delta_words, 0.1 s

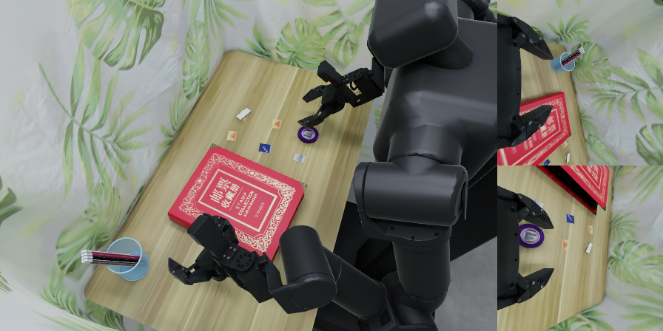R 174 917 750, -67 73 16, 22 -1 97, 97. L -144 776 262, -66 58 48, 59 1 80, 108. Camera 982, 0 86 51, 100 0 0

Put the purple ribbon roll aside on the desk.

R right 7 down 13 near 15 tipnear 1 tipright 1 close 5
